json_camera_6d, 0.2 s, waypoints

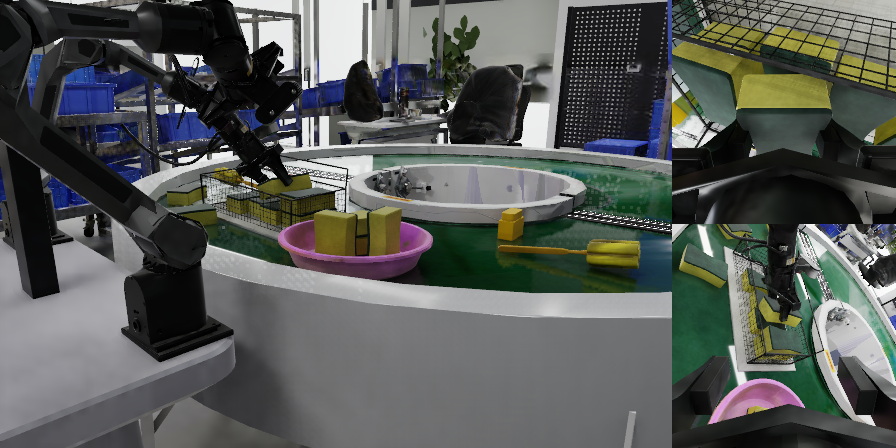R -142 -193 932, 0 20 98, 67 -73 15, 85. L -128 -89 1278, 60 74 31, -62 18 76, 50. Camera 327, 0 -97 -25
{"right": {"position": [-0.142, -0.193, 0.932], "rotation": [-0.742, -0.656, 0.138, 0.670, -0.728, 0.146], "gripper": 0.085}, "left": {"position": [-0.128, -0.089, 1.278], "rotation": [-0.508, 0.647, -0.569, -0.620, 0.185, 0.763], "gripper": 0.050}}

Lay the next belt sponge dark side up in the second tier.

{"right": {"position": [-0.142, -0.193, 0.932], "rotation": [-0.742, -0.656, 0.140, 0.671, -0.728, 0.144], "gripper": 0.085}, "left": {"position": [-0.127, -0.079, 1.280], "rotation": [-0.508, 0.646, -0.569, -0.618, 0.187, 0.764], "gripper": 0.044}}
